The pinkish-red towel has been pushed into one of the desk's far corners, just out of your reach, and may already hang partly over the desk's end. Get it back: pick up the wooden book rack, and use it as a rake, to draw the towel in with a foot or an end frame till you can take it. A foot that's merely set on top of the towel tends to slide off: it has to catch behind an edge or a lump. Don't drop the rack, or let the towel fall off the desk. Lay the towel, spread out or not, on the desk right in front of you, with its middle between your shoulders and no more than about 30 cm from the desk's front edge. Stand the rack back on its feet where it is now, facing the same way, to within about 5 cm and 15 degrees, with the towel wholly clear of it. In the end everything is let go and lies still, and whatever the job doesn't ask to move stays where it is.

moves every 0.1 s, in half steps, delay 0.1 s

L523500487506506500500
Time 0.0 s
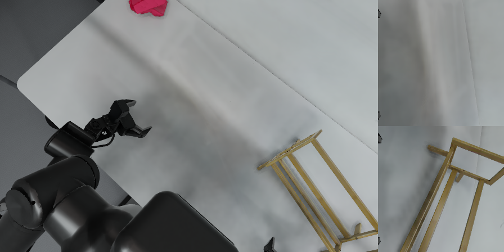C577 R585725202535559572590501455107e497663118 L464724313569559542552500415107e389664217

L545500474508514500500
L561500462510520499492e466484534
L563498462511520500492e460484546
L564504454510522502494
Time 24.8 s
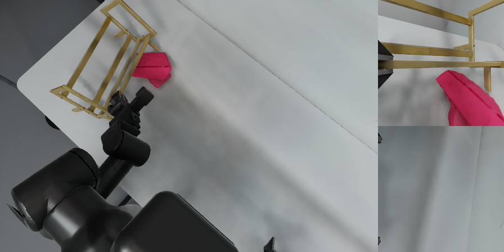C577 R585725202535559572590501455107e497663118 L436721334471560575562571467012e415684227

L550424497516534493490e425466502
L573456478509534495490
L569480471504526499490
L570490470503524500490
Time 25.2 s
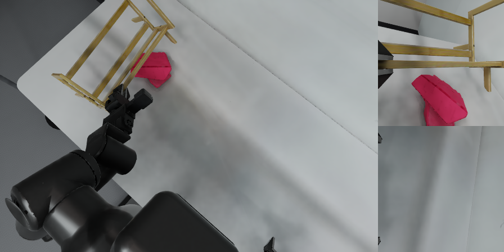C577 R585725202535559572590501455107e497663118 L444710333490555583557571460012e403679227

L551488485504518499490
L551488485504518499490
L560490476503520500490
L576490470503524497490
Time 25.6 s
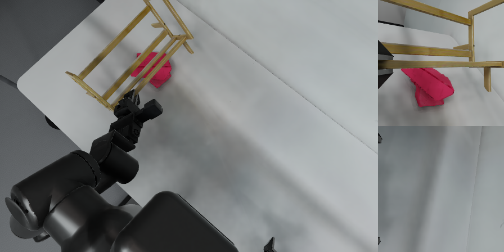C577 R585725202535559572590501455107e497663118 L457710327502555584550572452012e400678228

L553490483503516497490
L553488483503516497490
L563486479504520499490
L577490471503526497490
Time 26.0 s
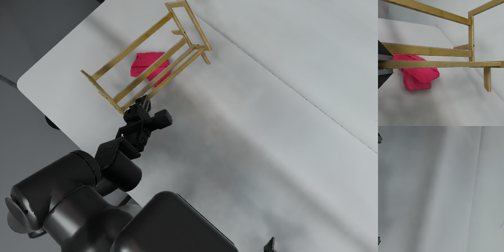C577 R585725202535559572590501455107e497663118 L466710322511555583545571447012e399677230

L553490483503518497490
L554490482503516497490
L564490478503520497490
L577492471502524496490e512510513
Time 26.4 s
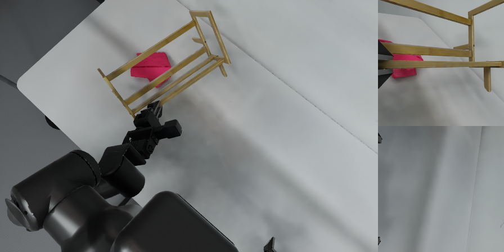C577 R585725202535559572590501455107e497663118 L477710317522555580538571441012e399678234

L553488483503516497490e513508502
L554490482503516497490
L564492475503522497490
L577492468503526497490
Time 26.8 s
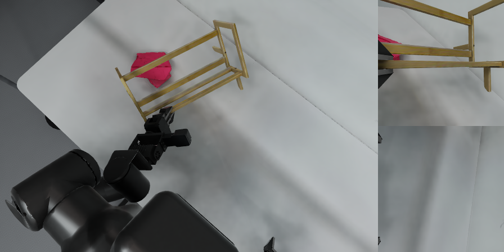C577 R585725202535559572590501455107e497663118 L488710312532555577530571436012e401680237

L554488482504516496490
L554488482504516496490e514508506
L564492475503522497490
L577494465502526496490
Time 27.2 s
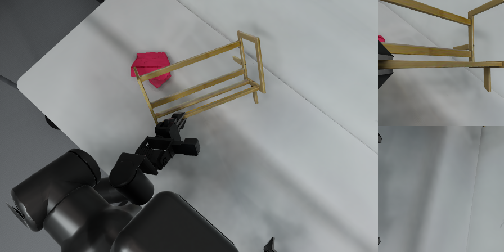C577 R585725202535559572590501455107e497663118 L499711306543555572522571433012e403681240

L551490482504516496490
L551488482504518496490
L563492474503522497490
L576492467503526497490
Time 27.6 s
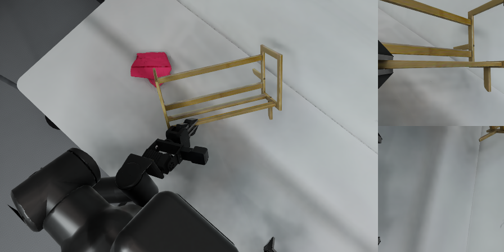C577 R585725202535559572590501455107e497663118 L509712301552555565513571430012e405683244

L553490480503518497490
L553490480504518496490
L564494472503522497490
L576496461502526496490
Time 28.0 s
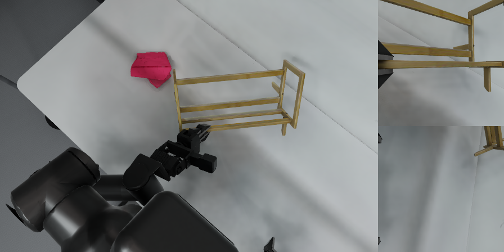C577 R585725202535559572590501455107e497663118 L520713295561555557503571429012e409685248

L553490477503518494490
L553490477502518496490
L563496471502524496490
L575496463502528496490
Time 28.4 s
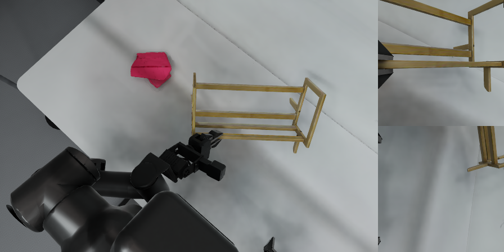C577 R585725202535559572590501455107e497663118 L531714289569555548493570429012e413687252

L549490479503516497490
L550492477503516494490
L563494468503524494490
L572496460502528496490
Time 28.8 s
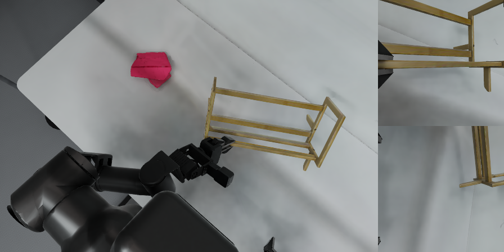C577 R585725202535559572590501455107e497663118 L541716283575554537483571431012e418688256

L549490479502516496490
L550492477502518496490
L562498466502524496490
L571498458502528496490
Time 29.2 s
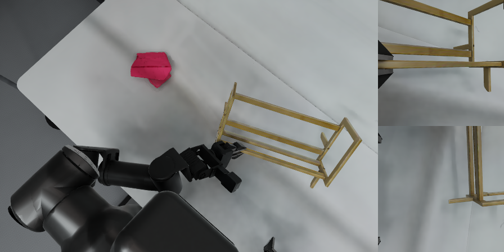C577 R585725202535559572590501455107e497663118 L551718277580554526474570434012e424689260

L570496461502528496490
L570498461502528496490
L568498461503528494490
L568498461500528494490
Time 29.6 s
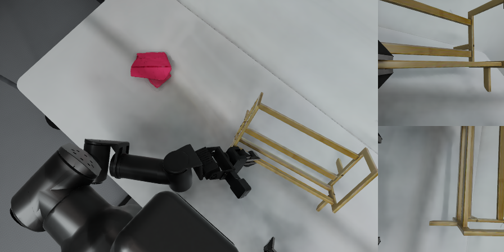C577 R585725202535559572590501455107e497663118 L563720269584554510462571440012e432689265

L569498460500528494490
L569496462502526496490
L569496460502528496490
L571496458500530494490e570482536
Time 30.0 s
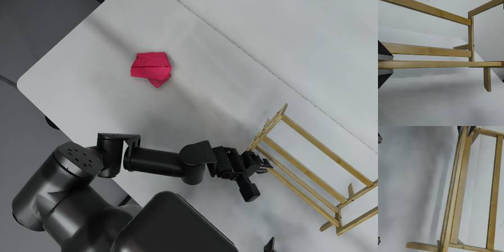C577 R585725202535559572590501455107e497663118 L575724261584554494451571448012e443688270

L569496460500528494490e573478536
L566504465503526494490
L565514461503526494490
L556516463502522496490
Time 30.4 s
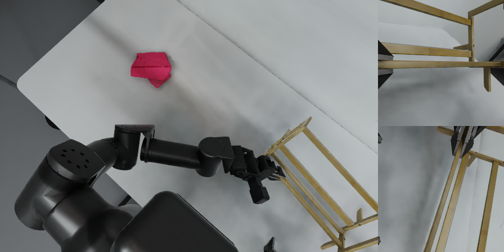C577 R585725202535559572590501455107e497663118 L586728254582553478443571459012e456684275

L540518476500514497490
L526520487499508496490e541480511
L517520489499506496490e531482512
L514514489502506496490
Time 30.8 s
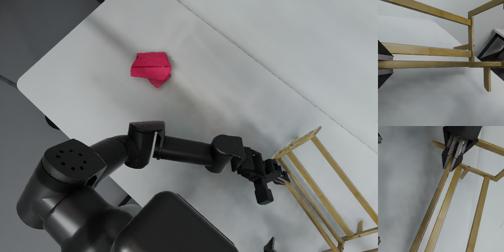C577 R585725202535559572590501455107e497663118 L592735251580553471440571463012e466681275

L513506488
L510502488
L510500490
L510498490e517488509
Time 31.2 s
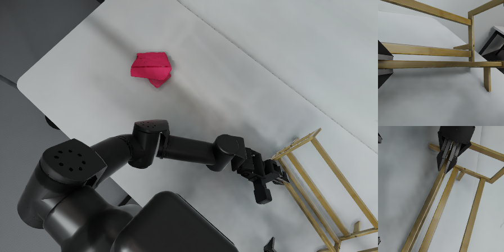C577 R585725202535559572590501455107e497663118 L593739250580552471440572464012e469680275

L507500490e514488512
L504502493
L502506496
L502506496
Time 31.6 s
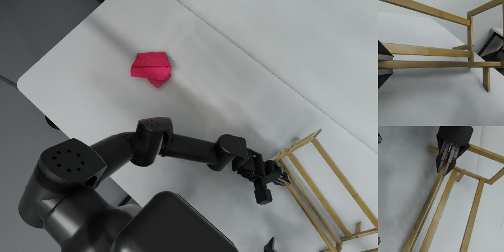C577 R585725202535559572590501455107e497663118 L594740250581551470441573464012e471678276

L499506496
L497506494
L496506496
L496506496
L496506496
L496506496
L496506496
L496506496
L496506496
L496506496
L496506496
L496506496
L496506496
L496506496500502503531
L496506496500502503531
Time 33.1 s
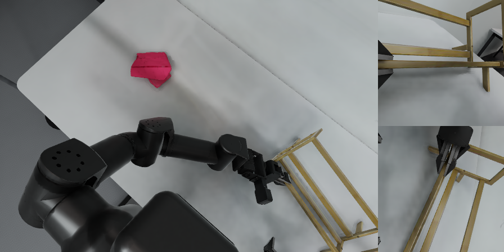C577 R585725202535559572590501455107e497663118 L595740250581551470441573464014e472678276

L499502496499502501525
L503496497499500499508
L501496499
hold
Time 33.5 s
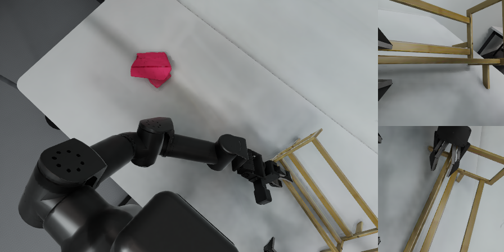C577 R585725202535559572590501455107e497663118 L594741249580551470441572464041e471678276

hold
hold
L480486502
L460470502
L433452508499500501500
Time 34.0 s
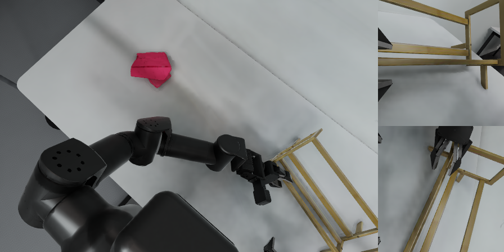C577 R585725202535559572590501455107e497663118 L591737249581551470441572465041e465679279

L415440512500498503500
L420452526498492504500
L431470532496490507500
L438478536495488510500
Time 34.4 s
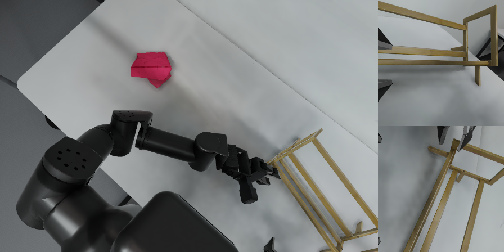C577 R585725202535559572590501455107e497663118 L577729253580553472440570462041e451681284

L463486522498494504500
L464492526497492506506
L454492541497486511506
L446490554497484514500
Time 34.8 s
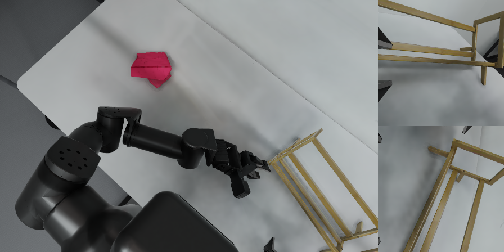C577 R585725202535559572590501455107e497663118 L567726261578558478439565455046e440680287

L465492530497492508500
L467494532497490506500
L455494540495486510500
L445492552495484513500
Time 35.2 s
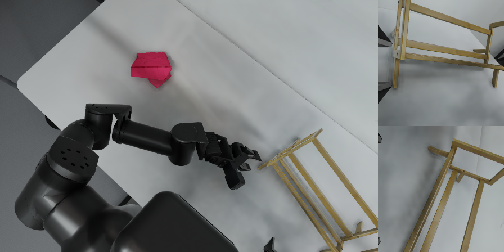C577 R585725202535559572590501455107e497663118 L560725267576562482438561450047e434678289

L467492532498490507500
L467494532498490507507
L455494540497488511507
L446494554497484514505
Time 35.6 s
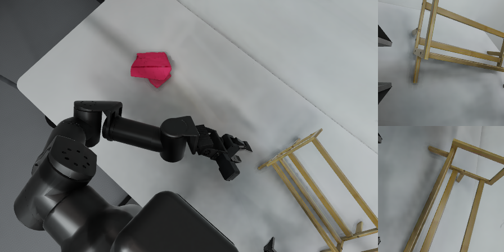C577 R585725202535559572590501455107e497663118 L551723275573567487439555443051e427676291

L467494532498490507500
L467494532498490507505
L455496543495486510500
L447494555495484513500
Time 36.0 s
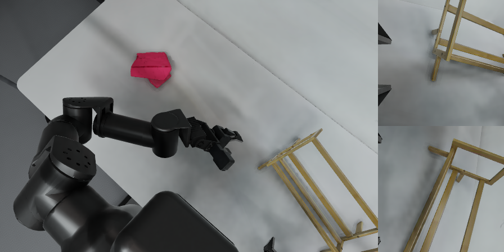C577 R585725202535559572590501455107e497663118 L543722283569572492441550437056e421674292

L466496534497490508500
L469494534498490507500e480494497
L456496541497488511500e473492498
L447498555498484513500
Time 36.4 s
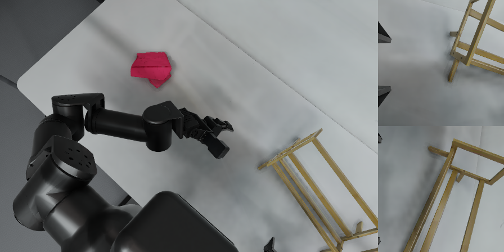C577 R585725202535559572590501455107e497663118 L535722292564577496443544431058e417671293

L466498534498490507500
L468498533497490508508
L458498543495486510508
L449496557497484511506
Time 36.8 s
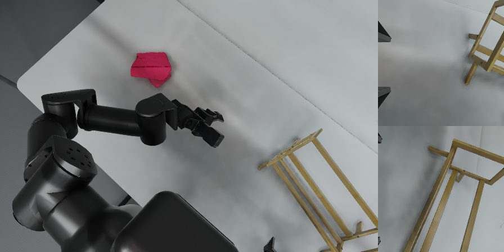C577 R585725202535559572590501455107e497663118 L527721300558581500446538425062e412668294

L466498534498490510500
L468498536500490508505
L460498546498486510505
L450500558495484513500
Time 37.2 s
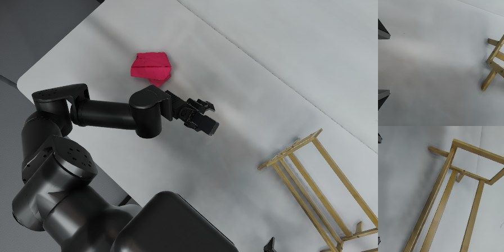C577 R585725202535559572590501455107e497663118 L519721309552585504451533419068e409665296

L469500534497490508500
L468500539500488508505
L458500545497486511505
L450500558498484513500
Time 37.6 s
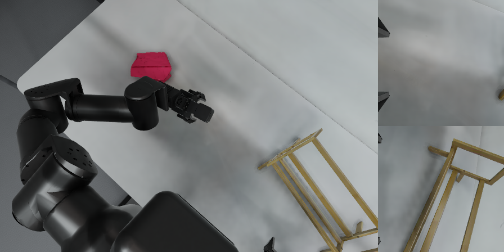C577 R585725202535559572590501455107e497663118 L511721317545589506456528414073e407662297

L468500539498490507500
L469500537498490507506
L459502547497486511506
L452502559497484514500
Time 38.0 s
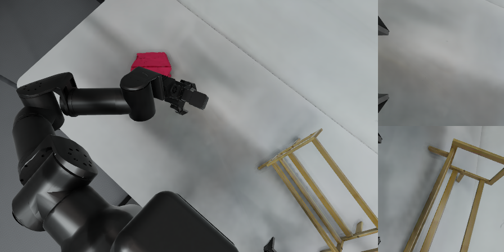C577 R585725202535559572590501455107e497663118 L501722327537593508463522410079e405659299

L472498540498490507500
L471496539498488507505
L459500547497486511505
L453500561498484513500
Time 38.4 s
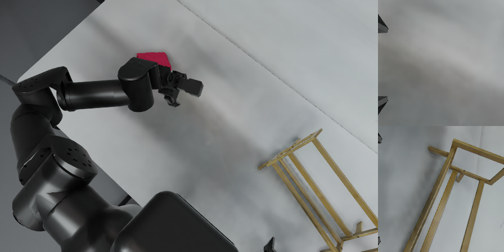C577 R585725202535559572590501455107e497663118 L494723336529595509470518406084e405656301

L472498540498490507500
L471498539498490507506
L459500547497486511505
L450500558497482514500
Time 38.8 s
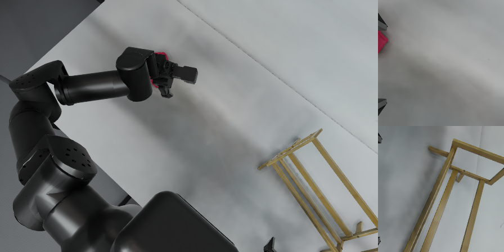C577 R585725202535559572590501455107e497663118 L487723343523597509476514404087e405654302

L472498537500490508500
L472498540500490508506
L459502547497486511506
L454498557498484510500e511496509
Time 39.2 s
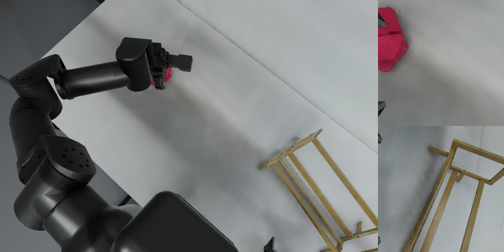C577 R585725202535559572590501455107e497663118 L479724352514599508484511402092e406652305

L471496539498490507500
L481500529497492506505
L482500528500492506505
L481500526500492506500
